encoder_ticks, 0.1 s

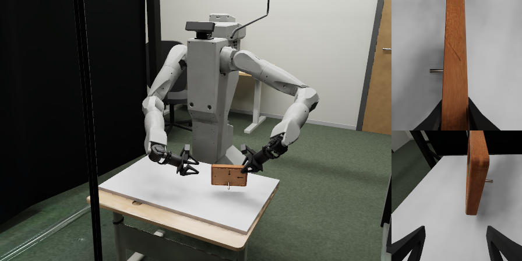R joints -53 -3 65 43 -27 -7 83, 578 202 120, -51 76 -40, 86 42 -31, 64. L joints 14 69 -29 -83 35 18 70, 517 419 132, 9 -72 -69, -88 -37 28, 22. Camera 1937 908 871, -83 -44 -34, -46 89 0
1449,2014,2792,2532,1736,1972,2988,64,2203,2829,1721,1100,2444,2249,2845,22

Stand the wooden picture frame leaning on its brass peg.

1441,2039,2790,2496,1733,1964,2982,65,2210,2810,1702,1131,2438,2255,2866,12
